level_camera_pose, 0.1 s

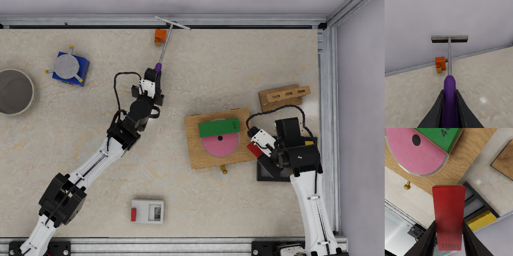R 235 1084 -37, -14 99 -3, 73 13 67, 44. L -106 1151 227, 30 29 91, 95 0 -31, 20. Camera 1230, 1 100 5, 100 -1 0
R559771241486599497573513567044 L474788307530529591595500469020

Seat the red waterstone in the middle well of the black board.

R566771240487599503589511545000 L474788307530529591595500469000
